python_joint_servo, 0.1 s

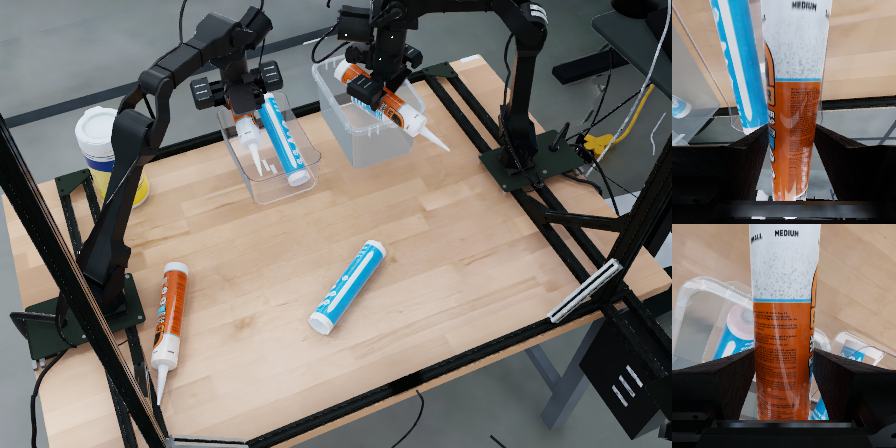R joints -27 95 91 -82 -1 35, 141 -187 198, 0 8 -100, -46 89 7, 46. L joints 35 129 127 -74 -10 131, 304 74 154, 27 -9 -96, 11 99 -6, 47. Camera -843 352 1225, 56 -25 -79, -40 -91 0
right.servo_j([-0.474, 1.656, 1.592, -1.427, -0.023, 0.609])
right.gripper.move(0.046)
left.servo_j([0.618, 2.248, 2.211, -1.291, -0.181, 2.291])
left.gripper.move(0.047)

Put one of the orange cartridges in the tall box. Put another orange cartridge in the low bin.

right.servo_j([-0.567, 1.709, 1.685, -1.440, -0.029, 0.569])
right.gripper.move(0.032)
left.servo_j([0.571, 2.235, 2.055, -1.126, -0.312, 2.187])
left.gripper.move(0.032)
